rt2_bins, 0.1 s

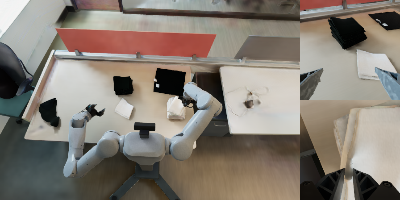R 441 -310 153, 0 0 -100, 31 95 0, 9. L 351 405 203, 76 -30 -58, -37 -93 0, 83. Camera -196 -40 1414, 47 3 -88, 6 -100 0

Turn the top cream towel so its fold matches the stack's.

0 129 128 128 127 128 136 255 128 128 128 128 128 128 0
